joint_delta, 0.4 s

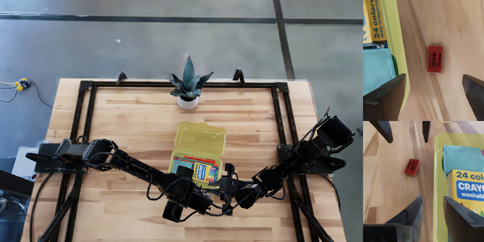R joints 35 98 32 25 34 25, -131 -98 68, 12 83 -55, 99 -14 1, 19. L joints -21 136 118 -72 -9 -5, -150 23 73, 13 -5 -99, -94 30 -14, 55. Camera -301 26 1046, 42 -1 -91, 0 -100 1

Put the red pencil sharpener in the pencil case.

R500500500500500500499 L501506445561500506476
